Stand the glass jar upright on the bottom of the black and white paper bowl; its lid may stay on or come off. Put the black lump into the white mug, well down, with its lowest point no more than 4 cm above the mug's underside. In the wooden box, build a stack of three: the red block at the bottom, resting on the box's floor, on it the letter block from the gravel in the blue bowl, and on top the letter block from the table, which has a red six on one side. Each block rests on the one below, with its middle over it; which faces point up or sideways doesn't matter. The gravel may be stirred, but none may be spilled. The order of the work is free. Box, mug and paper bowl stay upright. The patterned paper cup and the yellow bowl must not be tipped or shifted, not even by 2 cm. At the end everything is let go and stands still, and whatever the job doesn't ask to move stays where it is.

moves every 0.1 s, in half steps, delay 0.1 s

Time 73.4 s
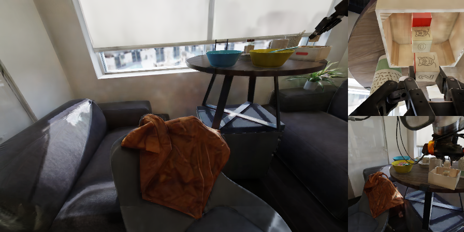C528 R681511468473582550411499454030e645443329

R502518505
R502514504
R502514504
R501516502
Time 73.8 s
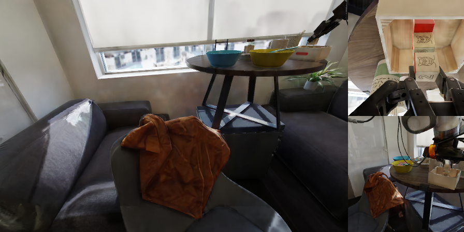C528 R682514468473583549412499453030e645444330

R501512502
R501508502
R501504502
hold
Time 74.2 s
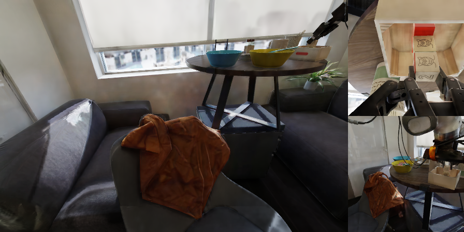C528 R681516468473583548412499453030e645444331

hold
R503500501502500499526
R503500501502500499526
R503500501502500499526
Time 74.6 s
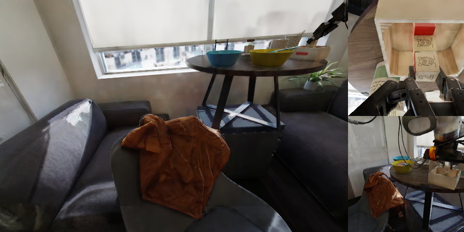C528 R681516469472583549412499452037e645444331

R502502499502500499519
R500502500502500499511
hold
hold
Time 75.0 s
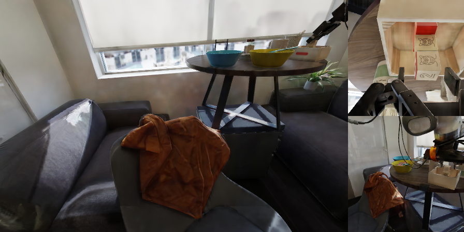C528 R682515469473582550412500452056e645444331

R498502496
hold
hold
hold
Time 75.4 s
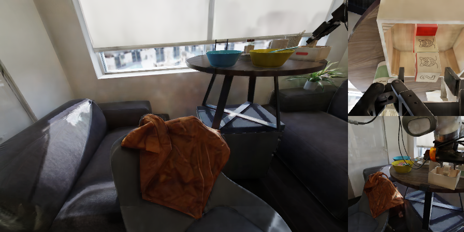C528 R682516469473582550412500452056e645444330

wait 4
R501478493
R505460487
R508434479
R513414470
R515412465
R516416462492502501500
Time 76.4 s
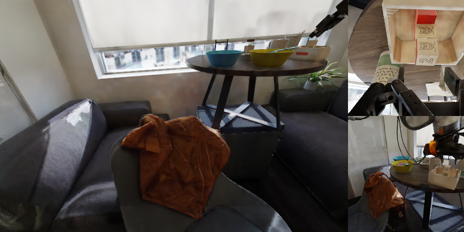C528 R683507468473581552412502452056e646442328

R514432468490502502500
R512448473490502502500
R509472481489502500500
R508488488489502500500
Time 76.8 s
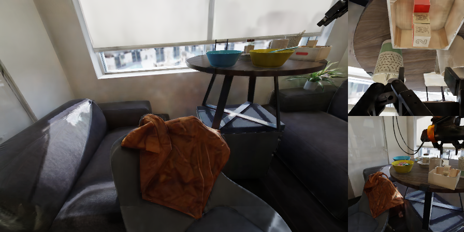C528 R684496464472580553412502452056e646439323

R507498490489502500500
R505502491489502500500
R508502492489502500500
R508502492489502500500
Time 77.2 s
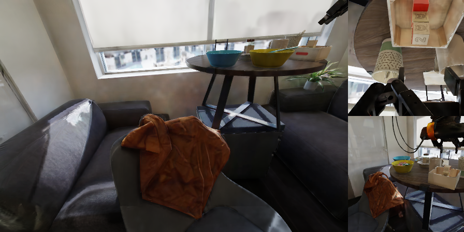C528 R684495464472580553413501452056e646439322

R507500495491502500500
R507502501495502498500
R504504505
R502506505
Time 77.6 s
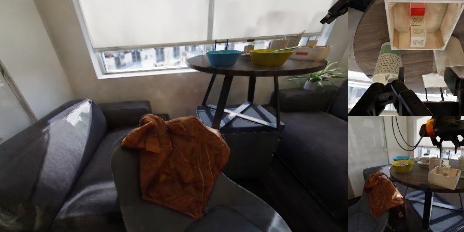C528 R685495462472582550412499452056e647439323

R501506506
R500502504
R500500500
R499498498
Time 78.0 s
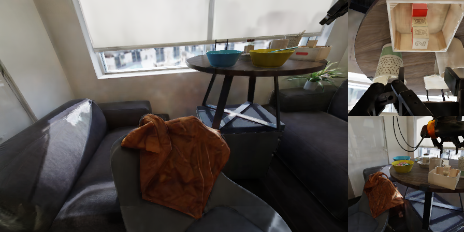C528 R685496463473583549412500453056e646440324

R499496498
R497498499
R497498497
R497498497
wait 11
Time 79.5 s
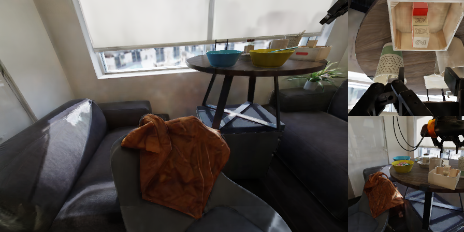C528 R685495463473583550412500453056e646440324

hold
hold
hold
hold
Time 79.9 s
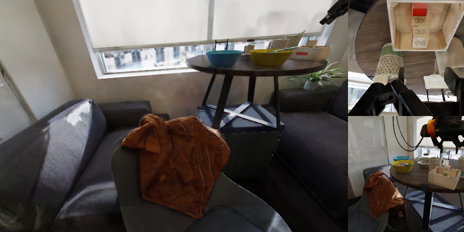C528 R685495463473583550412500453056e646440324

done
